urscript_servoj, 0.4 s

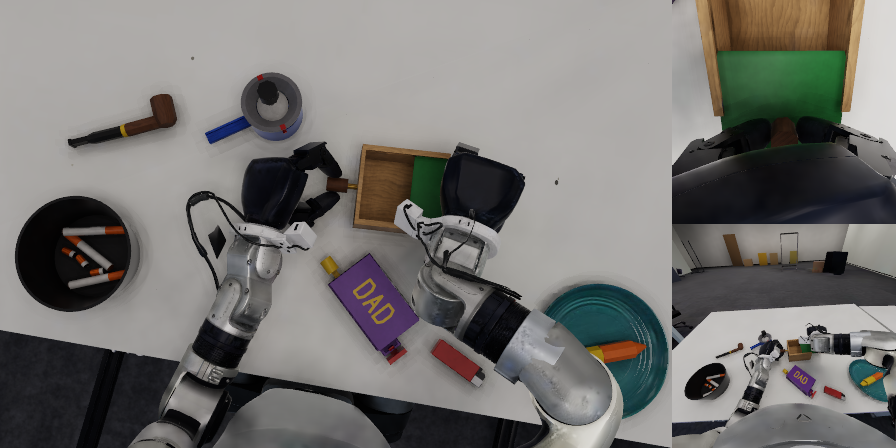R joints -73 -34 98 1 37 72 -26, 374 -107 66, 7 1 -100, 99 10 7, 18, tips -19 67 118, -19 101 118, -53 46 56. L joints -1 0 -13 8 44 17 4, 357 52 31, 31 -69 -65, 93 8 36, 18, tips 6 71 122, 12 105 121, 51 52 62. Camera 234 20 751, 10 2 -99, 22 -98 0
servoj([-1.2701, -0.5985, 1.7059, 0.0184, 0.6483, 1.2512, -0.4462]) # right
rq_move(207) # right
set_thumb([-0.019, 0.067, 0.118]) # right
set_index([-0.019, 0.101, 0.118]) # right
set_middle([-0.053, 0.046, 0.056]) # right
servoj([-0.0132, 0.0060, -0.2350, 0.1342, 0.7684, 0.2901, 0.0650]) # left
rq_move(206) # left
set_thumb([0.006, 0.071, 0.122]) # left
set_index([0.012, 0.105, 0.121]) # left
set_middle([0.051, 0.052, 0.062]) # left

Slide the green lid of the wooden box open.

servoj([-1.2727, -0.6624, 1.7411, 0.0059, 0.6386, 1.2007, -0.4411]) # right
rq_move(255) # right
servoj([-0.0111, 0.0051, -0.2400, 0.1276, 0.7773, 0.3020, 0.0665]) # left
rq_move(255) # left
